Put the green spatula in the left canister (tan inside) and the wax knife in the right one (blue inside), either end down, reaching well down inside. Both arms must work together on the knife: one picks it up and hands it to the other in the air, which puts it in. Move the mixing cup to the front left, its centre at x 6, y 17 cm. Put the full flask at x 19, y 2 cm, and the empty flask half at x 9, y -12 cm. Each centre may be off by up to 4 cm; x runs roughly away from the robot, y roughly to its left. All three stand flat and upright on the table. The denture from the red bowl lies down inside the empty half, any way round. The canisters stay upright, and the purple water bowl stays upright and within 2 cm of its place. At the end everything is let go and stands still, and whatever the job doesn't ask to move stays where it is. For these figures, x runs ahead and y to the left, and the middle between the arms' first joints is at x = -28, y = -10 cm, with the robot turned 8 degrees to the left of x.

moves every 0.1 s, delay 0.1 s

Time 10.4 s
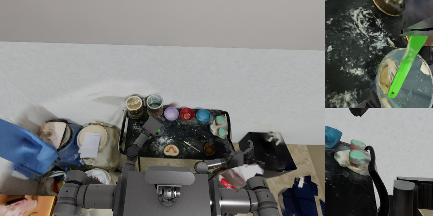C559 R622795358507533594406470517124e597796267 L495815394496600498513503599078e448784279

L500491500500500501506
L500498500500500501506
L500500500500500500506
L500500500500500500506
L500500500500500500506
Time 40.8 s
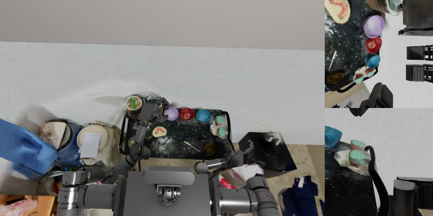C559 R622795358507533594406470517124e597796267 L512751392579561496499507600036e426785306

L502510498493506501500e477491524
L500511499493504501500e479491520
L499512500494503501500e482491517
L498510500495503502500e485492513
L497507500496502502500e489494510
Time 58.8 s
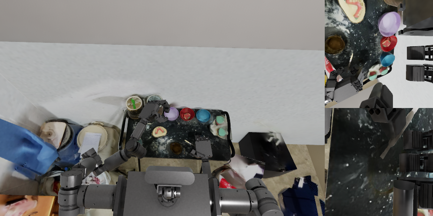C559 R566823365488596526453517413005e611794247 L512758391576562480508521597036e414779319

R484487512502498510507e496503510
R476481516503496514505e492504514
R470475519504495517505e491504517
R467470521504494519505e489504521
R464465522504492521500e488504523
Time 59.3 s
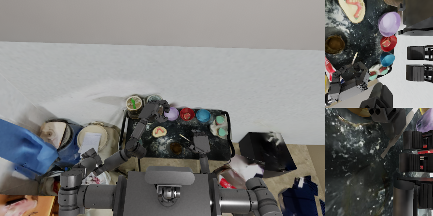C559 R552812374459586530456510411005e608796254 L512758391576562480508521597036e414779319

R463462520504491521505e488503524
R465459517504491521505e488502524
R467458515503491521505e488501524
R470460512503491519506e489500523
R474464509502491516507e490499519
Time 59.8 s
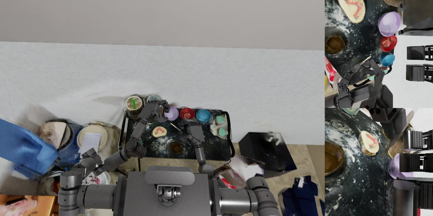C559 R534790383423559525471502404005e602797266 L512758391576562480508521597036e414779319

R480469507502492513506e492499517
R486476504501494510505e494499512
R492487502500497505505e496499507
R497495501500499502505e499500503
R499499500500500500506
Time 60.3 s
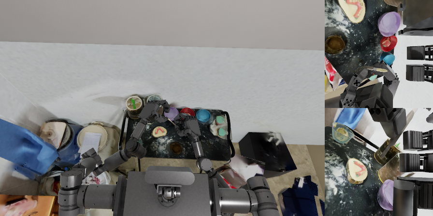C559 R527780385413547519479500402005e599796272 L512758391576562480508521597036e414779319

R500500500500500500505
R500500500500500500505
R500500500500500500507
R500499500500500500506
R500500500 L504508500e503504494
R500500500500500500506 L513525497e510511483
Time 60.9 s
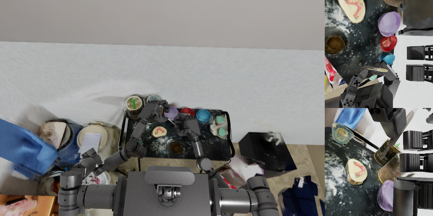C559 R527780385414547519479500402005e599796273 L512759392576562481508521598036e415780317

R500500500500500500507 L515530495e511512480
R500500500500500500506 L508515496e506506490
R499500500500500500505 L502503499
hold
hold
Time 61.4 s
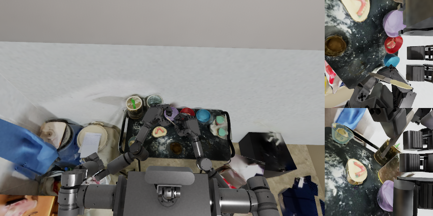C559 R527780386414547519479500402005e599796273 L516768390576562480508522597036e417783313

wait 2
L500501499
L500502499
L501502499
L501502499
L501502499
L501502498
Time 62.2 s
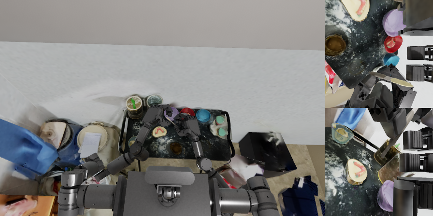C559 R527779386414547519479500402005e599796273 L516767389576562481508521598036e418783312

L501502498
L501502499500500500485
L501502500500500500485
L501502500500500500507
L501501500500500500491
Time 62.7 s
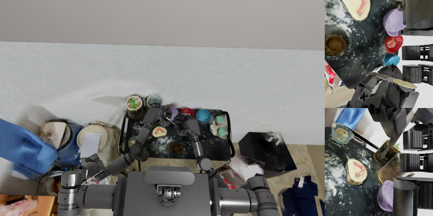C559 R527779386414547519479500402005e599796273 L517768389576562481508521598020e418783311

L501500500500500500490
L500500500500500500492
L499500500500500500490
hold
L500499500
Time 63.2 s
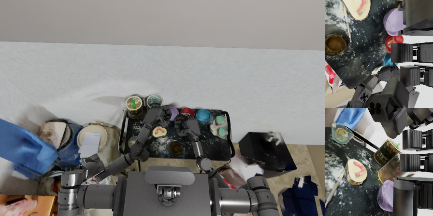C559 R527779386414547519479500402004e599796273 L517768389576562481508521597000e418783311

hold
hold
hold
hold
R504502499500499498530 L500500500500500500516
R507504498499498496530 L500500500500500500516
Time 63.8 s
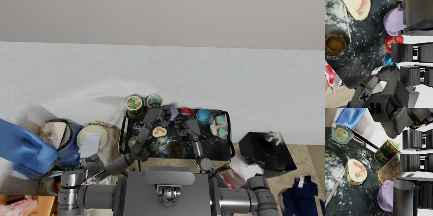C559 R527780385414548518480501402021e599796272 L517768389576562481508521597005e418783311

R506503498499498497511 L500500500500500500509
R505503498499498498532 L500500500500500500516
R506503499499499497531 L500500500500500500516
R505503498499499497512 L500500500500500500507
R504502498499499498500
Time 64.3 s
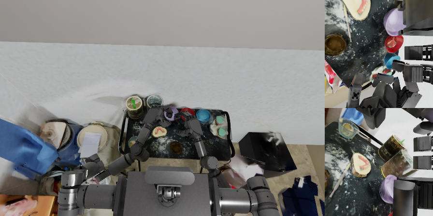C559 R530782385417554515482500402062e601796271 L517768389576562481508521597029e418783311

R504502498499499498532
R503502499499499498531
R503502499499499499512
R503502499499499499500
R503502499499499498500
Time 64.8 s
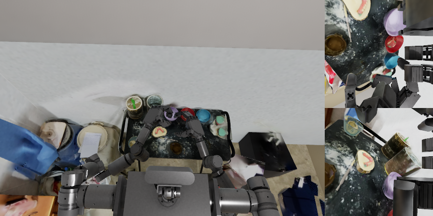C559 R532783384419557513484499401092e606797272 L517768389576562481508521597029e418783311

R502501499
R502501500
R502501500500499499531
R502501499500499498531
R502501499500500498512
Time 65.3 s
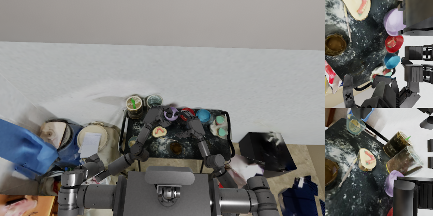C559 R534784383420559511485499401121e610797274 L517768389576562481508521597029e418783311

R501502499
R502501500
R502501500499499499500
R502501499e510499507
R502501500500500499500
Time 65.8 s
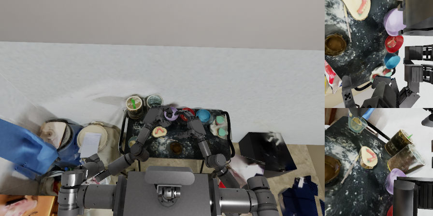C559 R534784383421561511485498401121e613796275 L517768389576562481508521597029e418783311

R502502500
R502501499499499499500
R501501499e508499505
hold
hold
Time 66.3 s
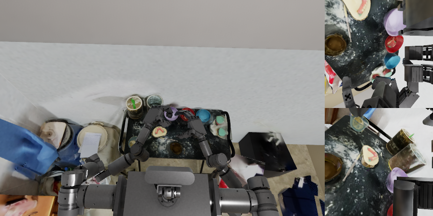C559 R535785383422562509486498401121e616796277 L517768389576562481508521597029e418783311

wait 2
R500501500500500499500e501500501
R498503500500500497500e503499505
R496506499499500495500e505498509
R495510497497499492500e508497513
R495515494496498490500e510496516
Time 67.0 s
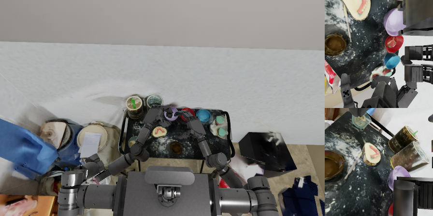C559 R534788382428569508486497401121e619795281 L517768389576562481508521597029e418783311

R494520491495497488500e512495518
R495526488494496484500e512494520
R497530483493494482500e513493521
R500532479493492481500e513492520
R504533476493491480500e513491519
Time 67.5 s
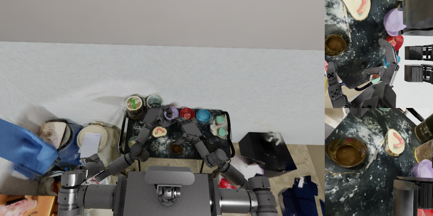C559 R532802375453588493494489401122e625792290 L517768389576562481508521597029e418783311

R507532475494491481500e512491518
R509528476494491482500e510492515
R510523479495492484500e508493513
R508517483497494489500e507494509
R505510490498496494500e504497504
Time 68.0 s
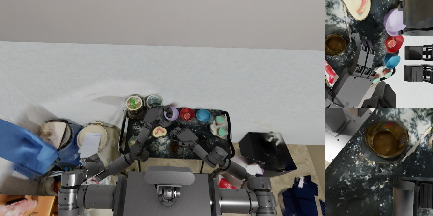C559 R536817363485597479504479402122e630788297 L517768389576562481508521597029e418783311

R503504497499498498500e502499501
hold
hold
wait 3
R500502499
R500502499e494506490
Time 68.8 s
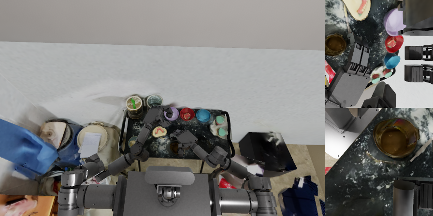C559 R536818362487597478505478403122e631788298 L517768389576562481508521597029e418783311

R500502500e493507488
R499502499
R499502499
R500503500
R500503500
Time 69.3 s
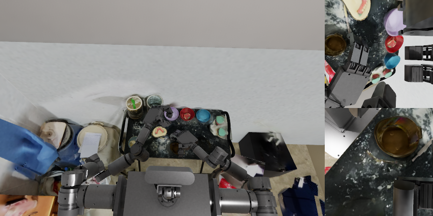C559 R537819361487597478505478403122e630790294 L517768389576562481508521597029e418783311

Re496504493
R500501500e495504492
R500502499
R500502500
R500502500
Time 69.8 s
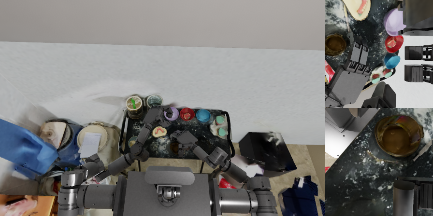C559 R537820362487597478505478403122e629791292 L517768389576562481508521597029e418783311

R500502500
R500502500
R500502500
hold
R500502500
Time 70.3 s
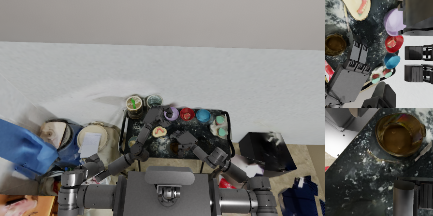C559 R537821361488597478505478403122e629791292 L517768389576562481508521597029e418783311

R500502500
R500502500
R500503500
R500503500e497502495
R500502500
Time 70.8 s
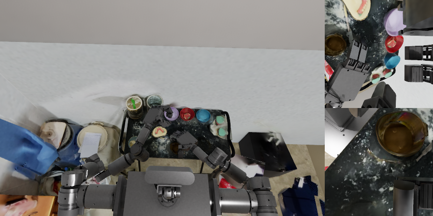C559 R537822362488597478505479402122e629791291 L517768389576562481508521597029e418783311

R500502500
R500502500
R500502500
R500502500
R500503500
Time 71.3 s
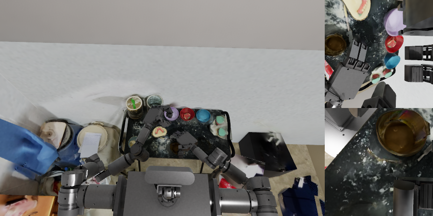C559 R537824361488597478505478403122e628792290 L517768389576562481508521597029e418783311

hold
R500501500
R500502500
R500502500
hold
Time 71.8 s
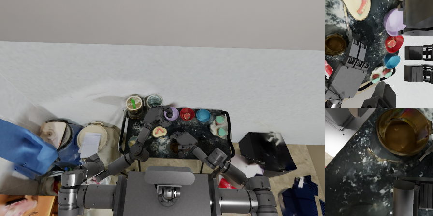C559 R537824361488597478505478402122e628792290 L517768389576562481508521597029e418783311

hold
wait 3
R500501500
R501501500
R505501500
R509500499
